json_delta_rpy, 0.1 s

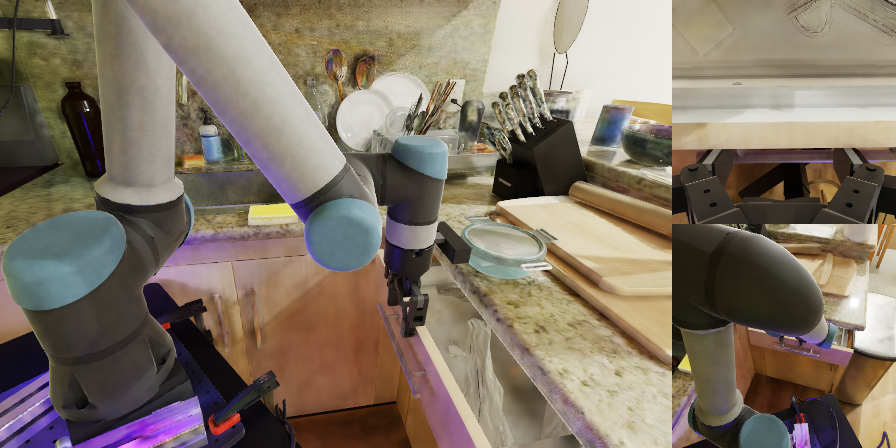R 384 -215 105, -1 0 -100, -58 -81 0, 70. Camera -7 -453 513, 62 63 -46, 71 -70 0

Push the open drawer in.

{"arm": {"position": {"x": -2.5, "y": 2.0, "z": 19.3}, "grip": 1.00}}
